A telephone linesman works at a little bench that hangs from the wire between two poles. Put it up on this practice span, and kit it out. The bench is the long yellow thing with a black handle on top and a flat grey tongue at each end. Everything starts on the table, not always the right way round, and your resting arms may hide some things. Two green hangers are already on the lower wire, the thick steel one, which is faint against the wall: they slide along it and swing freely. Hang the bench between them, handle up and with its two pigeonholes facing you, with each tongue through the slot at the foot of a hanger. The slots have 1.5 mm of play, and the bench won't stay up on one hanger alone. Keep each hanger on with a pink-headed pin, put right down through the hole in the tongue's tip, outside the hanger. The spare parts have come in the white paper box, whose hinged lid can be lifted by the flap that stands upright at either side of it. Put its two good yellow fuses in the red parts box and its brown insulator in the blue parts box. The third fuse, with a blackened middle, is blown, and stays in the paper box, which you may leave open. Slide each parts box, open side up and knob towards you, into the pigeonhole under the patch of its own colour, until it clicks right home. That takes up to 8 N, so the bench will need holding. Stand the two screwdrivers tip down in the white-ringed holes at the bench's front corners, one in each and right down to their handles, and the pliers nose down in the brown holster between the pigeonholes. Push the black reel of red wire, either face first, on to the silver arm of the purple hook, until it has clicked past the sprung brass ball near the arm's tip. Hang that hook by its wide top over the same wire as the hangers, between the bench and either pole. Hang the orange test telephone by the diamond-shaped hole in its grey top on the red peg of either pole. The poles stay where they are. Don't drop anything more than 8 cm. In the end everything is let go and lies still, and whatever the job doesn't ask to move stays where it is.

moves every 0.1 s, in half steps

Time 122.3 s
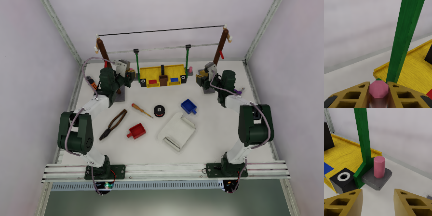C560 R544688411434523571573500568030 L457681412550522584586494450017

L511500526498496500490
L509516518
L507530511
L503528505
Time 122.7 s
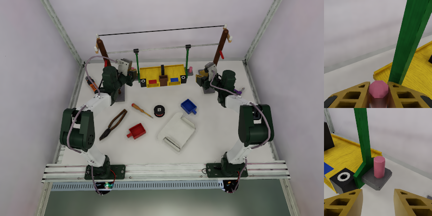C560 R544688411434523571573500568030 L459683415549524584587494451017

L500522502500500500490
L500520500
L500512500504500499490
L500502502508500498490
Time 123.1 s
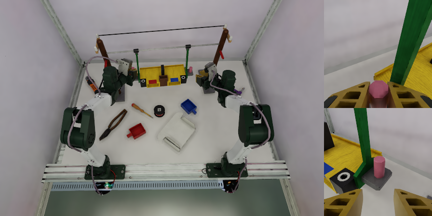C560 R544688411434523571573500568030 L459682415549522584587495451017

L500502502508500498490
L500504500
L500512498
L500518498
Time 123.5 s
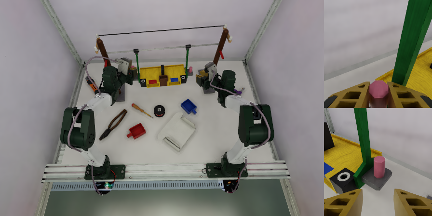C560 R544688411434523571573500568030 L459680416549519585587496450017

L499520496
L499520496
L499522496
L499520496
L499520496
L499520496
L501520496
L499522496
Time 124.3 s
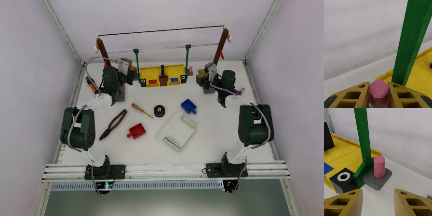C560 R544688411434523571573500568030 L459681416549519585587496450017

L500518498
L500514498
L500512498
L500512498
L500512498
L500512498
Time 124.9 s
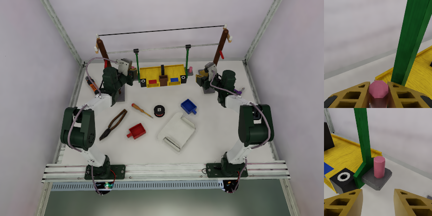C560 R544688411434523571573500568030 L459682415549519585587496450017

L500510498
L500506500
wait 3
L500504500
L500510502502500500490
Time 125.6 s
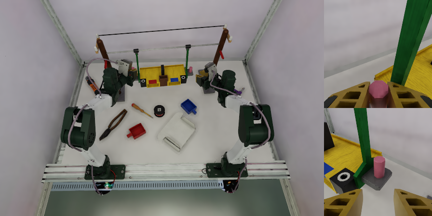C560 R544688411434523571573500568030 L459683415549519585587496450017

L500516502
L500522500
L500524500
L502520500
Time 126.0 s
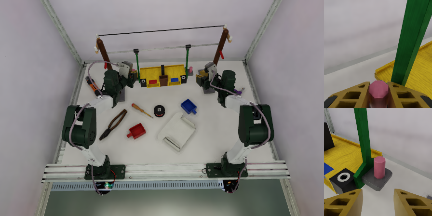C560 R544688411434523571573500568030 L459687415549519585587496451017

L502516500
L500512500
L502510500
L502512500
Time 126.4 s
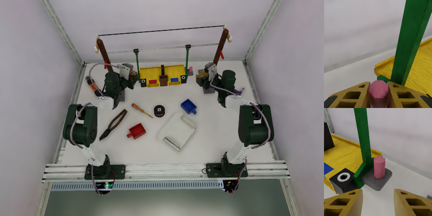C560 R544688411434523571573500568030 L459690415549519585587496451017

L502516500500500500490
L502514500
L502508500
hold
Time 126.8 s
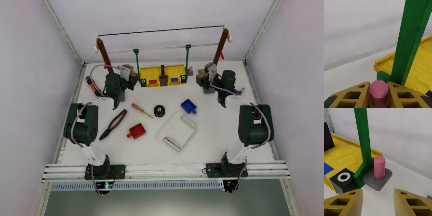C560 R544688411434523571573500568030 L459692415549519585587496451017

hold
hold
hold
R488492486493500489500 L502502500498500500514
R477482473486498477500 L500502500498500500514
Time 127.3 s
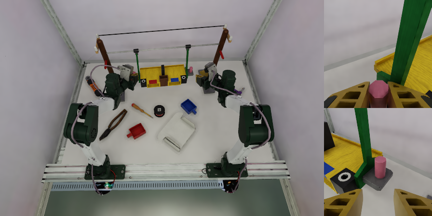C560 R544687410434525571573500569030 L459692415549519585587496451023

R475488457478498469500 L484486479500502502512
R475506444470498462500 L473470457502504501500
R490540451467500467500 L472466456
R497570447456502466500 L468448448508504500500
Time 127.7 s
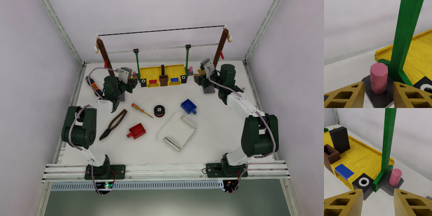C560 R539680404435536567570494571030 L456692411548520585587495452029

R497576439451504461500 L469452444508504500500
R492566428450502457500 L470480438500504500500
R490552420453500454500 L473492443498504500500
R496562420451500453500 L484494461
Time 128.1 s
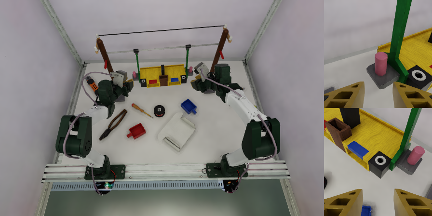C560 R535685397442558557568496573030 L452690404547519586588495453029

R501580421446500452500 L492494475499506502500
R503584417442502451500 L498486484500506502500
R504584412442502449500 L498484486500506502500
R506582410441502447500 L497484486
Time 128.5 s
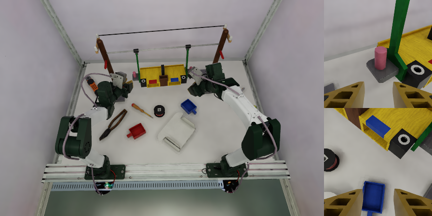C560 R531688388453576544566497575030 L451691403547520586588495453029

R509582405439502446500 L497484486
R514576401440502443500 L497482486
R517570399440504441500 L497482486
R521564396441504441500 L497482488
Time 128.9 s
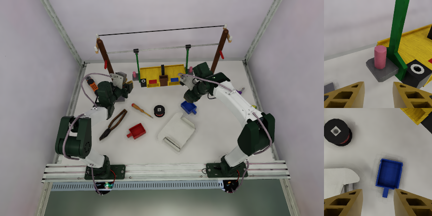C560 R527693378468591525563500578030 L451692403548520586588494453029

R525560395443504438500 L497480488
R528556392443502438500 L497480488
R528550392443502438500 L497480488
R534540415454504450500 L497480488
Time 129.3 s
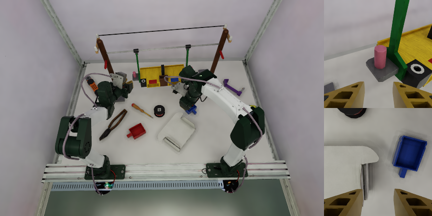C560 R524697367486599507561503579030 L451692403548520586588494452029

R537530420460502457500 L497480488
R540522424463502460500 L498482490
R535518435468500465500 L500488494
R531532451474500470500
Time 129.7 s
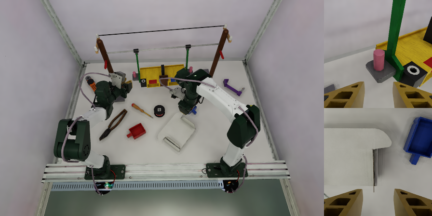C560 R524698361494600497561506579030 L451689401549519585587495451029

R532544463479500474500
R531550469483502475500
R530554472484502477500
R525552477486502479500
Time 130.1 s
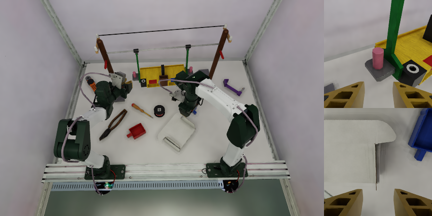C560 R525701359497600494561507579030 L451690401549520585587495451029

R520546482489500482500
R521546484491500482500
R520548482491500482500 L498496500
R522542482489500482500 L499496502
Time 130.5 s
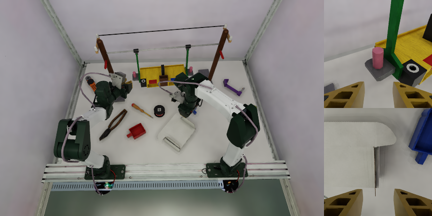C560 R525704359497600495561506579030 L451690401549520585587495450029

R522534482489500482500
R522530480489500482500
R523530478489500482500 L500496500
R525530477489500480500
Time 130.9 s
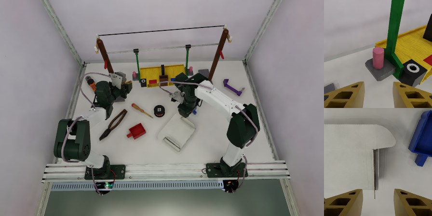C560 R524704360496600495561506579030 L451690401549520585587495450029

R525530477487500481500
R525528477487500481500
R525528477489500480500
R525528477487500481500
R525528477487500481500
R525528477487500481500
R525528477487500481500
R525528477487500481500
R523528476487500481500
R521522476488500485500
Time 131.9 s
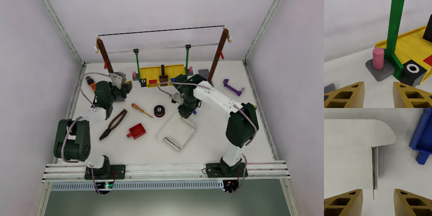C560 R526707359500600493561505579030 L451689401549520585587495450029

R518512481491502490500
R515504486494502493500
R513502486494502493500
R513502486494500493500
R513502486494500493500
R511502487494500493500
R511502487494500493500
R511502487494500493500
R511502487494500493500
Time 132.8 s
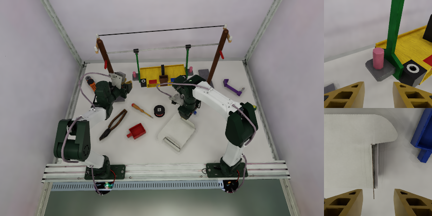C560 R526708359502600492561505579030 L451689401549520585587495450029

R511502487495500495500
R510502489495500495500
R506502492
R507502494
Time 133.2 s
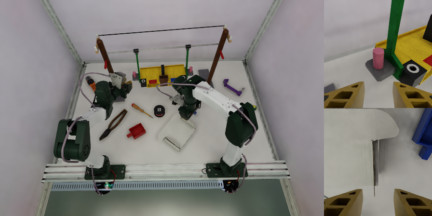C560 R527708358503600491561505579030 L451689401549520585587495450029

R505502495
R505502495
R488494470
R472488445494502500500
R460482426492502502500
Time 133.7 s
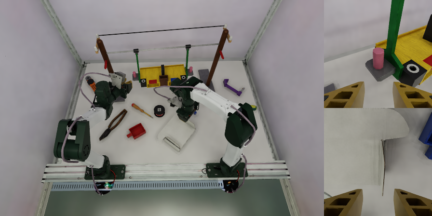C560 R524708354505599490560505580030 L451689401549520585587495450029

R469480436492504502500
R466468441497506505500
R456458441501508510500
R442448436503506514500
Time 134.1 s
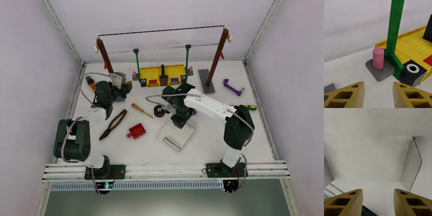C560 R518707345508599489559504580030 L451689401549520585587495450029

R438448433503506512500
R443454438502508510500
R455464443500510508500
R471474460497510505500
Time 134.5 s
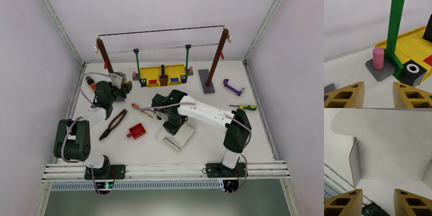C560 R509703335507599492559503581030 L451689401549520585587495450029

R479490472495510505500
R482500478496508507500
R480508478495506505500
R483508482495504505500
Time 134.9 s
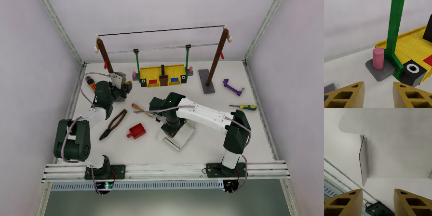C560 R508703333507599492561502579030 L451689401549520585587495450029

R486512487496502507500
R489516490496502507500
R490520492496502507500
R486516493499502511500
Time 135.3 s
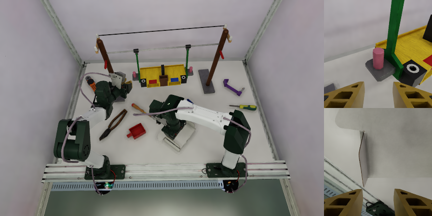C560 R509706331510599491561501579030 L451689401549520585587495450029

R484514494499502511500
R482510494499502513500
R481502497499502513500
R481498497499500513500
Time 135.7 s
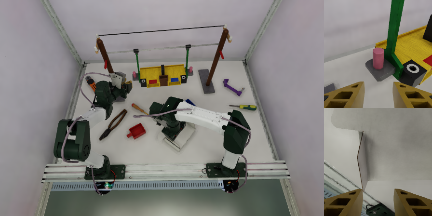C560 R509709331510599491562501579030 L451689401549520585587495450029

R483494496499500513500
R483494496499500513500
R484494496499500513500
R484494496499500513500
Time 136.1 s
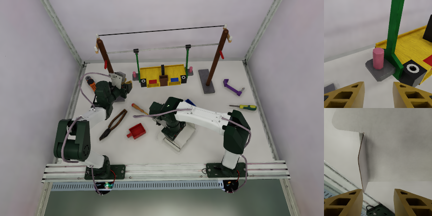C560 R509709331510599491562501579030 L451689401549520585587495450029

R484494496499500513500
R484492496499500513500
R484492496499500513500
R484492496499500513500
R484492496499500513500
R484490496499500511500
R486490495499500511500
R486490495499500511500
R486490495499500511500
R486490495499500511500
R486490495499500511500
R487490497499502511500
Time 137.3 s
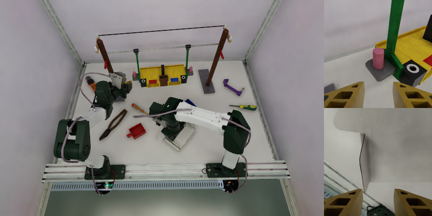C560 R508709331509599490562502579030 L451689401549520585587495450029

R487492497499502511500
R491492498500500508500
R494492500500500508500
R496492501501500506500
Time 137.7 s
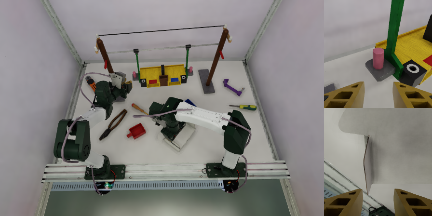C560 R507709331507599490562504579030 L451689401549520585587495450029

R496492501
R498492500
R498492500
R498516499
R497536497505500503500
R497538497
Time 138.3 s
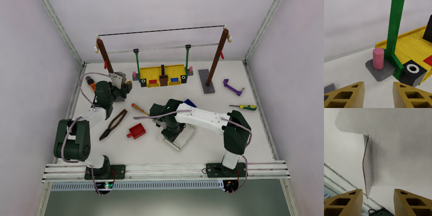C560 R508712329508599489561504579030 L451689401549520585587495450029

R494534501
R489528507505502505500
R493528506
R495526505
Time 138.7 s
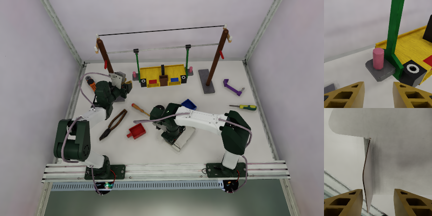C560 R508717329507599490562504579030 L451689401549520585587495450029

R495524505503500503492
R495522505503500503492
R495522505503500503495
R497522505
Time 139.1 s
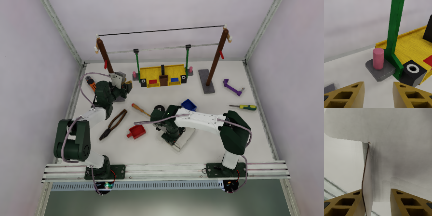C560 R508720329506599490562504579023 L451689401549520585587495450029

R497522505
R498516507
R498510507
R498506507
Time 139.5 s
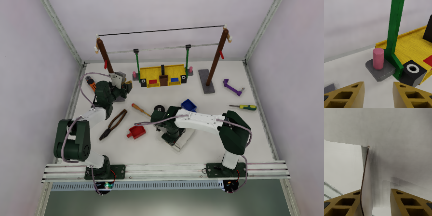C560 R507722329505599491562504579023 L451689401549520585587495450029

R499506504
R501506504
R501506504
R501506504
R501506504
R501506504
R501506504
R501504504
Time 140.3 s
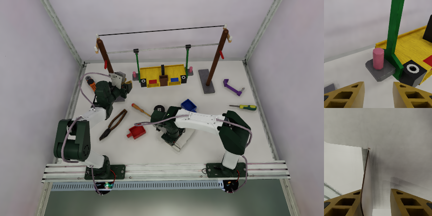C560 R507722329505599491562504579023 L451689401549520585587495450029

R500504502
R502504501
R502504501
R502504501
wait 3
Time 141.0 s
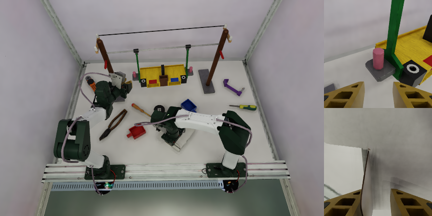C560 R507722329505599491562504579023 L451689401549520585587495450029

R502502501500500498478
R502502501500500498478
R502502501501500498493
hold
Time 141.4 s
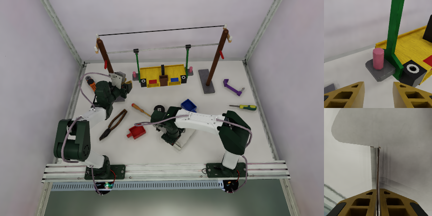C560 R507722329504599491562505579001 L451689401549520585587495450029

hold
hold
R502486501511500512500
R502472501521500526500
R502462501531500540500
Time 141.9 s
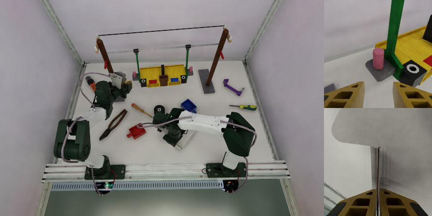C560 R509722328500600494561505579001 L451689401549520585587495450029

R495456505537500546500
R487454507538502552500
R482452511541504554500
R480452511541504556500
